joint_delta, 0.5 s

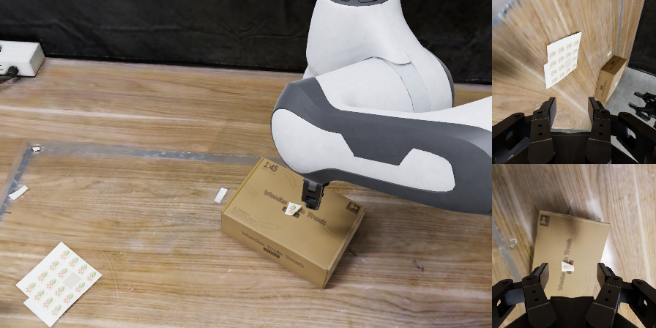R joints -23 25 44 -108 -21 125 92, 593 -69 182, -1 0 -100, -96 29 1, 60. L joints 33 21 16 -130 -58 102 -4, 404 439 113, 34 -78 -52, 55 -28 79, 40. Camera 152 7 794, 61 5 -79, 8 -100 0

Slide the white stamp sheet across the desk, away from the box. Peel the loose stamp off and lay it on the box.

done
